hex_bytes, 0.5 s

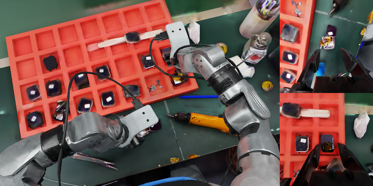R 97 683 334, -15 85 51, 96 0 28, 42. L -11 670 101, 35 92 18, 49 -1 -87, 50. Camera 716, 0 96 30, 100 0 0

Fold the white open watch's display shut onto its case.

8457F27558098037F380A7FA80E8C780A8067D7622
